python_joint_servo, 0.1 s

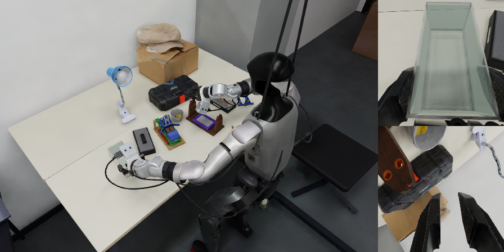R joints -72 -32 65 -7 -66 24 63, 399 6 146, 82 21 -53, 19 78 60, 21. L joints -19 73 -8 34 -57 20 -32, 343 402 70, 82 -10 -57, -11 -99 2, 68. Camera -321 718 961, 50 -50 -71, -70 -71 0
right.servo_j([-1.261, -0.559, 1.141, -0.117, -1.159, 0.418, 1.105])
right.gripper.move(0.021)
left.servo_j([-0.339, 1.265, -0.143, 0.591, -1.002, 0.357, -0.558])
left.gripper.move(0.068)

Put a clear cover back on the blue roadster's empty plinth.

left.servo_j([-0.372, 1.302, -0.138, 0.433, -1.032, 0.426, -0.500])
left.gripper.move(0.027)
